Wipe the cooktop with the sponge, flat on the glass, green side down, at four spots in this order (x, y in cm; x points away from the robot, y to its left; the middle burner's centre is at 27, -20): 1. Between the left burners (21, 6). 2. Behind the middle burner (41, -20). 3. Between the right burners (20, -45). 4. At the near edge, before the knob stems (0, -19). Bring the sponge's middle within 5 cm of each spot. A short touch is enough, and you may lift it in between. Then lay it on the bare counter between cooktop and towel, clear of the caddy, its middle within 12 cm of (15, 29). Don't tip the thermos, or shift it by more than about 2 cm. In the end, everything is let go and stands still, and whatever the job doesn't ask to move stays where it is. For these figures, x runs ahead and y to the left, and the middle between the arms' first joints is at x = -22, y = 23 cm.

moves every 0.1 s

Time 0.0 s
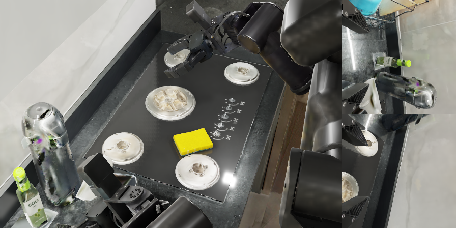C544 R488699509420559508508498600103e603689467 L442699381430558542552500586104e542690313

R505503497499499499500
R510507494497497498500
R520513490498495495500
R526517489500493493500
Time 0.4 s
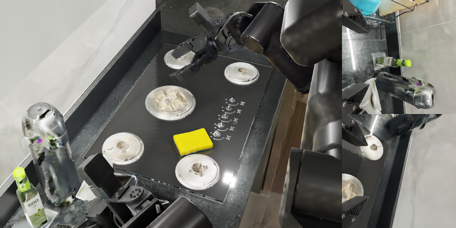C544 R492701507421562503504500600103e606688467 L442699381430558542552500586104e542690313

R529519486500492493500
R530519486500492493500
R530520485500493492500
R529520486500493492500
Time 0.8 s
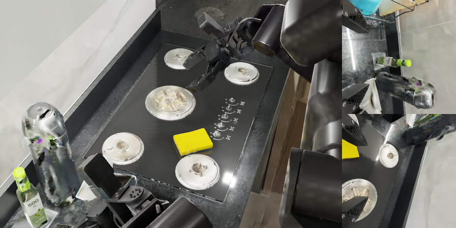C544 R503709501428569495493500600103e617685469 L442699381430558542552500586104e542690313

R528521485501492493500
R528522485501492493500
R528524484501492493500
R526523485501493493500
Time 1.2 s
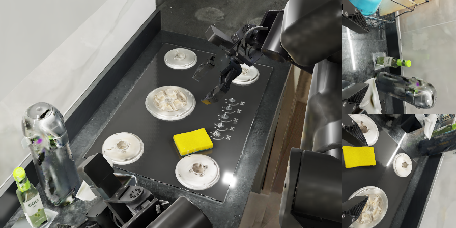C544 R515718495436576488481499598103e628680469 L442699381430558542552500586104e542690313

R524526485501493493500
R521527484501493493500
R517532483501493493500
R513532484501494494500
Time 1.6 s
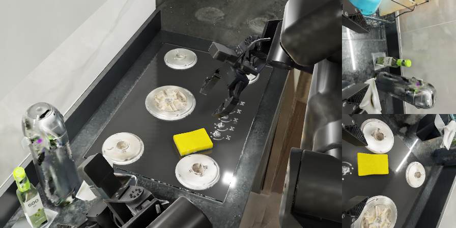C544 R522728489444581484471499596103e633676469 L442699381430558542552500586104e542690313

R508521490500497496500
R502518493500498498500
R498520494500498499500
R498521493500498498500
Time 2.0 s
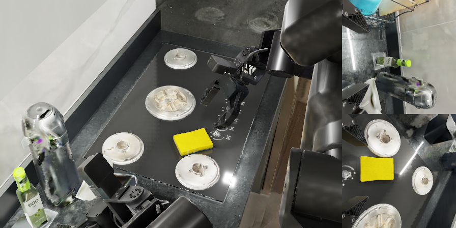C544 R523735486447583482468500595103e634676469 L442699381430558542552500586104e542690313

R498513496
R496510497
R495509498
R496508498
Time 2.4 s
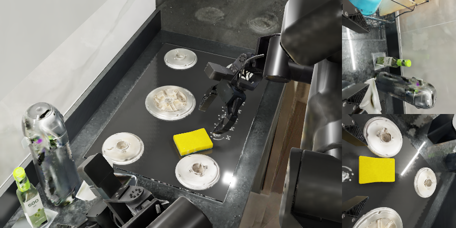C544 R522740484448584482467500595103e632677469 L442699381430558542552500586104e542690313

R496507498
R496507499
R496507498
R496507498
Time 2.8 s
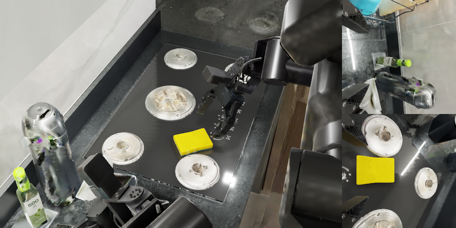C544 R520743484448584482467500595103e631678469 L442699381430558542552500586104e542690313

R497505499
R498502500
hold
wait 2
R497505498
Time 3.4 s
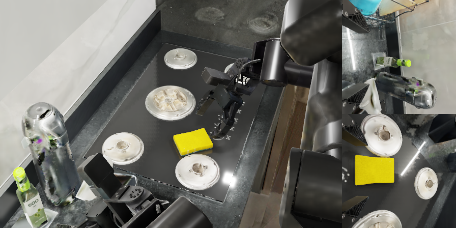C544 R520744484448584482467500595103e631678469 L442699381430558542552500586104e542690313

R495509495
R490517493
R487521493
R491514495
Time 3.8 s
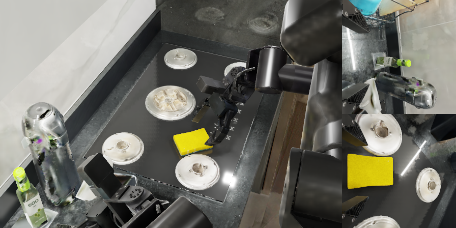C544 R516751481448584482467500595103e627681468 L442699381430558542552500586104e542690313

R493509497
R493509499
R496507498500500499460
R498502499500500499460
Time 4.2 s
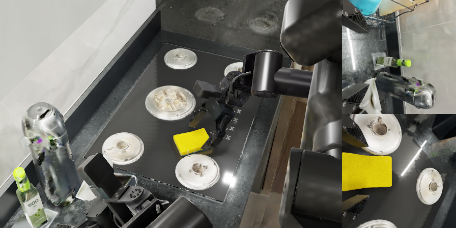C544 R514753481449584482468500595092e625682468 L442699381430558542552500586104e542690313

R499500500500500500460
R500500500500500500473
R501500500500500500488
R501500500500500500490
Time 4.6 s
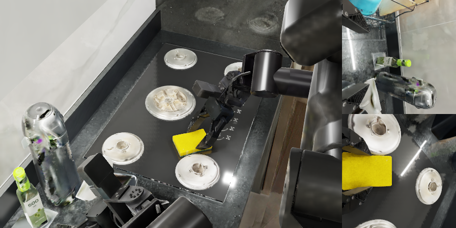C544 R514753481448584482467500595069e625682468 L442699381430558542552500586104e542690313

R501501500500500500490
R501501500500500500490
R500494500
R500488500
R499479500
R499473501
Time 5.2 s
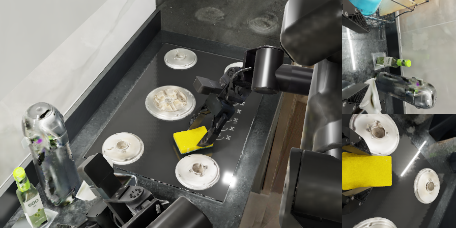C544 R514748480449584482468500595070e625682468 L442699381430558542552500586104e542690313

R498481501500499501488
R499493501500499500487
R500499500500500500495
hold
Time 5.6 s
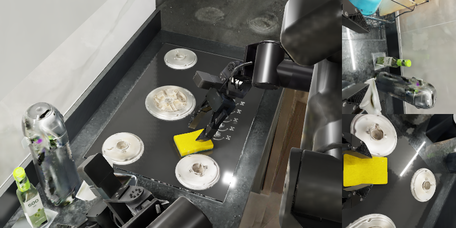C544 R514745481449584482467500594058e625681470 L442699381430558542552500586104e542690313

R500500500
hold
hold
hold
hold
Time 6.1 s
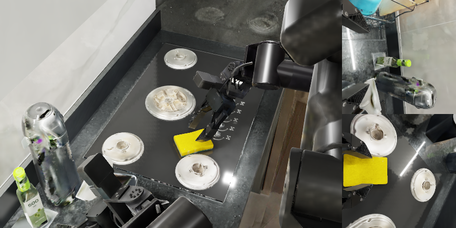C544 R514745481449584482467500594058e626681469 L442699381430558542552500586104e542690313

R504504500500500500540
R507507501500500500540
R506515499500500499537
R501520498500501499519
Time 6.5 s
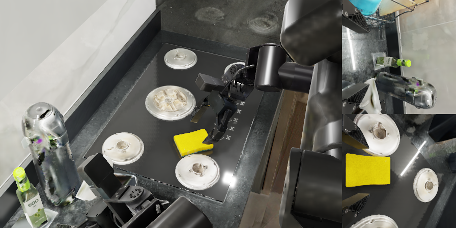C544 R516749481449584483468499595098e627681468 L442699381430558542552500586104e542690313

R497518496499500500507
R494513497
R496507499500500500460
R498502499500500500460
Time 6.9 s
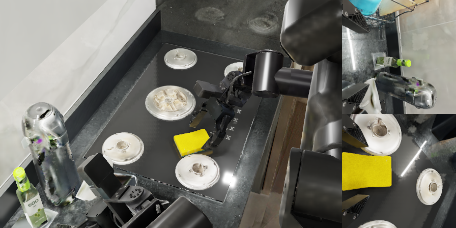C544 R515753480448584482467500595091e625682467 L442699381430558542552500586104e542690313

R499500499500500500460
R500500500500500500474
R500501500500500500489
R500501500500500500490
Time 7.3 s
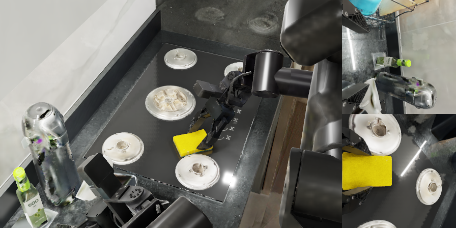C544 R514753480448584482467500595069e625682467 L442699381430558542552500586104e542690313

R500501500500500500490
hold
R500494500
R500488500
R499479500
R500473500
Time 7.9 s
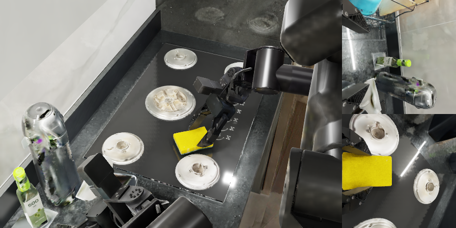C544 R515748480449584482468501595069e626682468 L442699381430558542552500586104e542690313

R499481501
R499493501
hold
hold
R495498497500496500490
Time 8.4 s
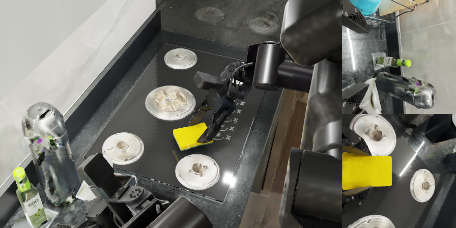C544 R514745480449584482467500594069e625681470 L442699381430558542552500586104e542690313

R489496493500493500490
R478494488500488501490
R471492483499483502490
R468492483499482502490
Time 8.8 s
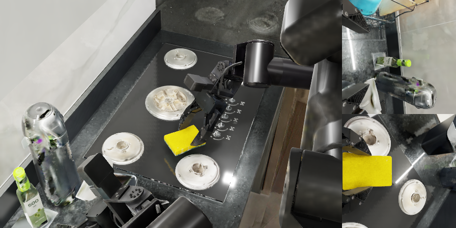C544 R506743474452583471450501587069e618681477 L442699381430558542552500586104e542690313

R467493484500482502490
R467496482500482502490
R467498482500482502490
R470506484499483501490
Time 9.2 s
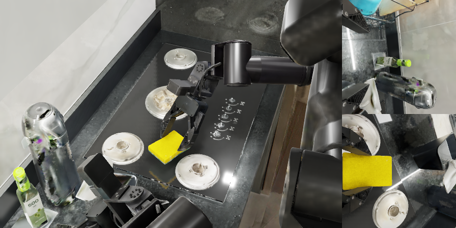C544 R494743466459582459430501571069e605680484 L442699381430558542552500586104e542690313

R471513486499484501490
R480521491500489501490
R487524494500494501490
R495521497
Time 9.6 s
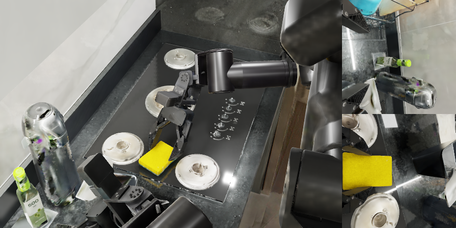C544 R488751462464581453421500561069e595681484 L442699381430558542552500586104e542690313

R497515498
R501507505
R504503511
R507502515
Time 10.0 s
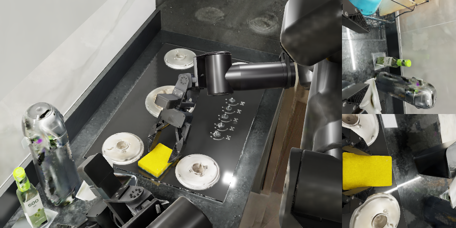C544 R487753462464580452420500560069e594681484 L442699381430558542552500586104e542690313

R508503518
R509504517
R509503517
R508493518
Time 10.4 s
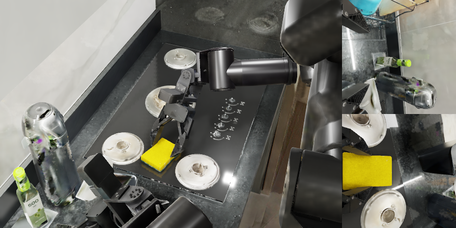C544 R489753468464580453420500560069e595679486 L442699381430558542552500586104e542690313

R506483519500503499490
R499477523500507500490
R494475525500510500490
R490479528500513500490
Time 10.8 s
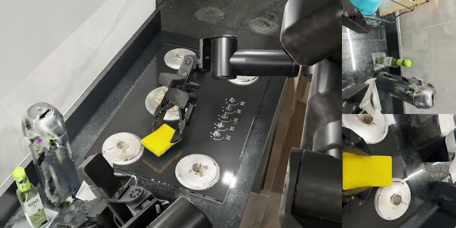C544 R489745479460581457428501569069e597677489 L442699381430558542552500586104e542690313

R486481529500515501490
R483485530500516501490
R481487530500517501490
R480490531500517501490
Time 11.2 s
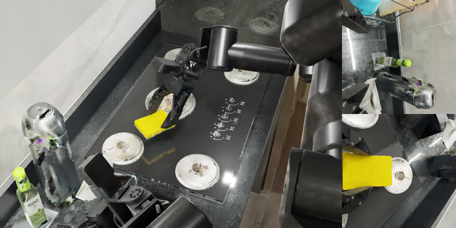C544 R483740491451581468446501584069e594678488 L442699381430558542552500586104e542690313

R480492531500518501490
R480494532500518501490
R479494531500518501490
R479496532500518501490
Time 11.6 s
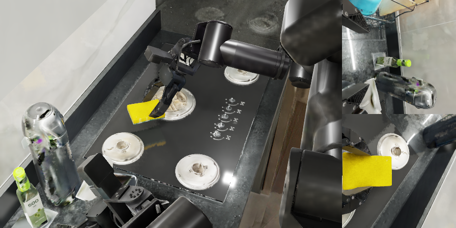C544 R477739502445581480466500594069e589680485 L442699381430558542552500586104e542690313

R478497531500518501490
R479499531500518501490
R479499531500518501490
R481501531500518501490
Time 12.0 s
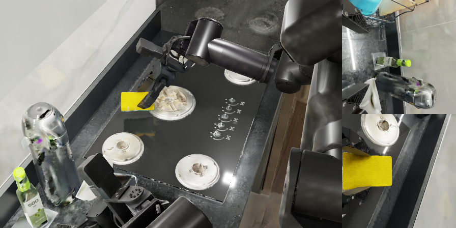C544 R468740517442581498495499600069e577681480 L442699381430558542552500586104e542690313

R481503531499519501490
R483506531499519500490
R483508531499518500490
R486511529499516501490
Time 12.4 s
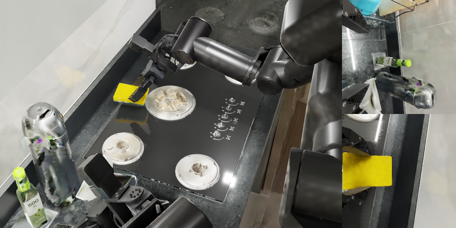C544 R462744529443581513521499598069e565679477 L442699381430558542552500586104e542690313

R490515528499516501490
R495519524499512501490
R497520518499508501490e489489507
R501517512500504500490e496492509
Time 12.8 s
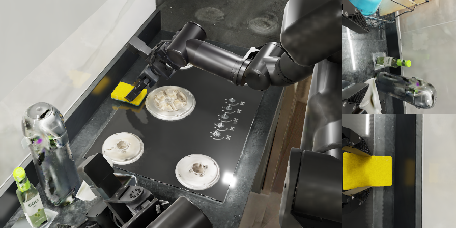C544 R460752538445581520535501594069e558675476 L442699381430558542552500586104e542690313

R503512510
R504506511
R507504513
R510503516
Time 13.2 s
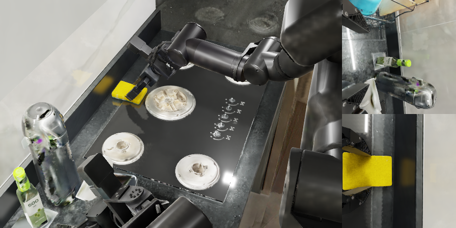C544 R460753542444580521535500594069e557673479 L442699381430558542552500586104e542690313

R511503516
R511503516
R510503515
R508503510
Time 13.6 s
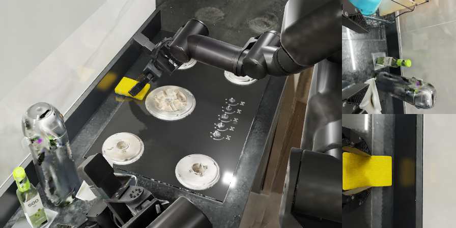C544 R462753547444580521535500594069e557670482 L442699381430558542552500586104e542690313

R509493510500502499490
R511484512500504499490
R507487510
R501493505e505499506
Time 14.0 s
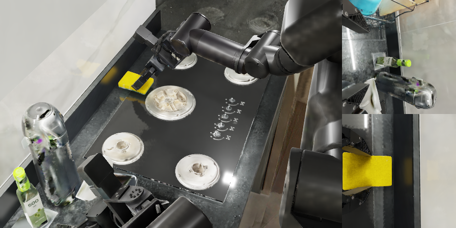C544 R465749550446581523539500592069e559671483 L442699381430558542552500586104e542690313

Re504498505
R502500503
hold
hold
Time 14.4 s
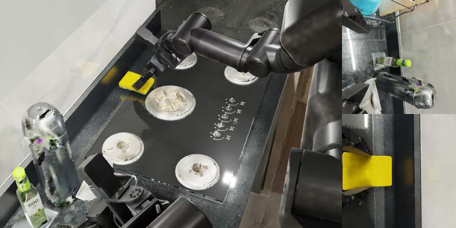C544 R465749551447581523539499592069e560670484 L442699381430558542552500586104e542690313

hold
hold
hold
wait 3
R509491508500504500490
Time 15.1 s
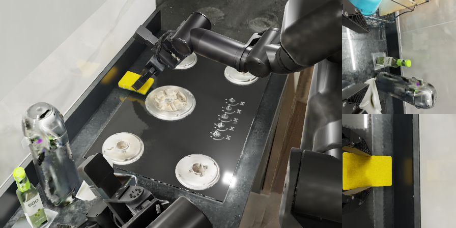C544 R465749551447581523540500592069e560671484 L442699381430558542552500586104e542690313

R517482517500509501490
R524481522500513501490
R527486520500515500490
R528491517499516500490
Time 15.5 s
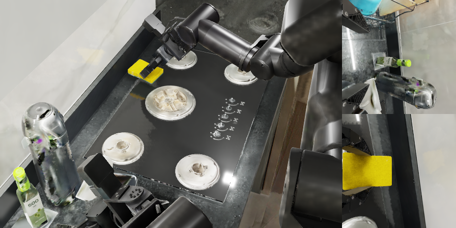C544 R474742559451581532554499584069e563673484 L442699381430558542552500586104e542690313

R529493515499516501490
R531495515500517501490
R532497514500517501490
R532499513499517501490
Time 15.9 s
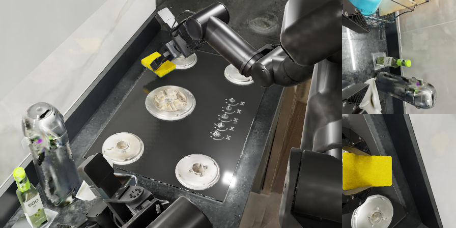C544 R487739567460581544574499567069e565677479 L442699381430558542552500586104e542690313

R534499514499517500490
R533500513499517500490e503506493
R533500512499517501490e503505493
R535502513500516500490
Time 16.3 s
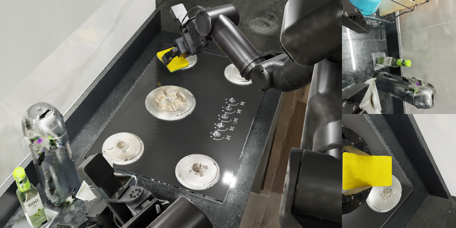C544 R500739573472581552588499548069e564679476 L442699381430558542552500586104e542690313

R534503512500516500490
R533504511499517501490
R533503512499517501490
R532504512500517501490
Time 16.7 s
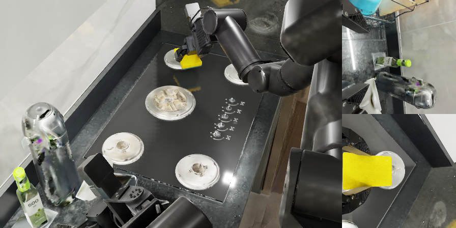C544 R512740577484581556596499529069e563680473 L442699381430558542552500586104e542690313

R532505512500516501490e501501499
R532509510499516501490e503501501
R535511512499516500490
R533515510499515500490
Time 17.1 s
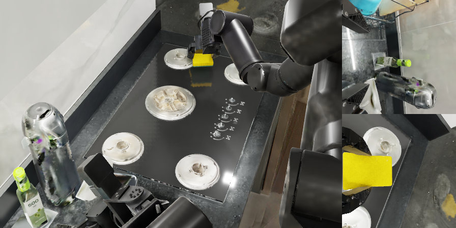C544 R526742583497581559600500506069e562680473 L442699381430558542552500586104e542690313

R529516509500515500490
R523521506499512500490
R516525503499508501490e508500507
R509520502499504500490e511502507
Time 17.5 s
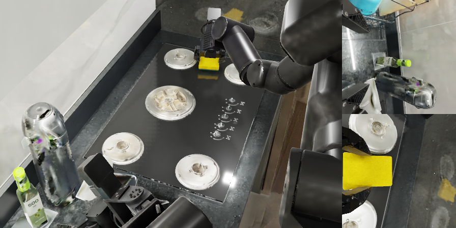C544 R534750587506581559599501488069e562679474 L442699381430558542552500586104e542690313

R509517500
R501509494
R497505488
R495504483
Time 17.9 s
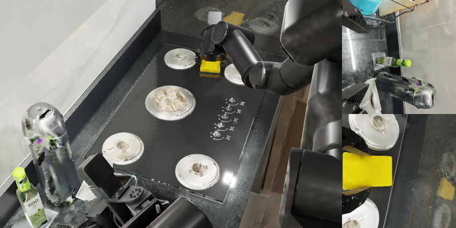C544 R535752585507580559599500487069e564680473 L442699381430558542552500586104e542690313

R494504482
R494504482e507509488
R494505482e510509489
R498495482
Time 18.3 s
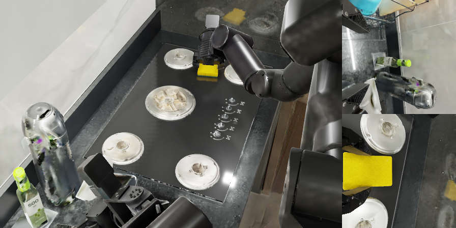C544 R532752579507581559599500487069e566683469 L442699381430558542552500586104e542690313

R500484481499497499490
R503479478500492500490e519514483
R510477476500489500490e531517483
R519484472500487498490
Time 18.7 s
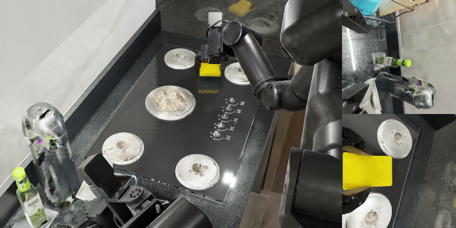C544 R532745571501582558600501497069e571687463 L442699381430558542552500586104e542690313

R520486472500485499490
R520490469499483499490
R523491470499483498490e553508492
R525493470500483498490e559505495
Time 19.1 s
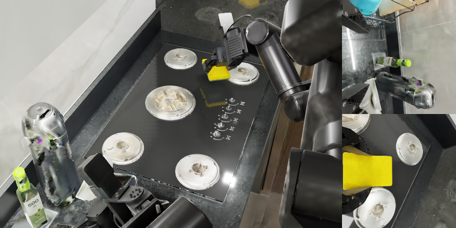C544 R537739558486583555598503521069e587692459 L442699381430558542552500586104e542690313

R529496471500483497490
R526499469499482497490
R526498470499482498490e566488499
R527499470499481497490e573480502
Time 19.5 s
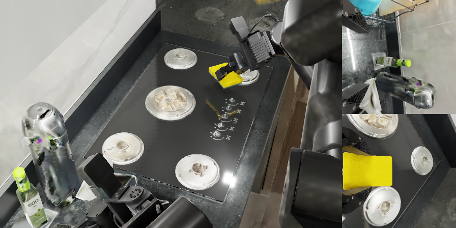C544 R546737545471583548588503548069e613689458 L442699381430558542552500586104e542690313

R530502469500481496490
R527504468500481497490
R526506466499480496490
R526508466499480496490e560454504
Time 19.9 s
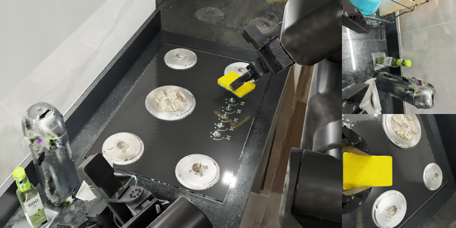C544 R554737533461584538571502570069e638677459 L442699381430558542552500586104e542690313

R524509466499481496490e553451504
R524514464499481495490
R521516464499481496490
R517521465498482497490
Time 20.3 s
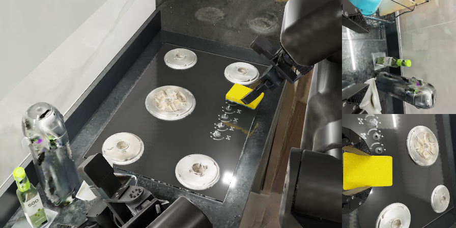C544 R560740522455585528553500585069e653661460 L442699381430558542552500586104e542690313

R514525466498484497490
R509527472498489497490
R505528476498493497490
R501522485499496499490
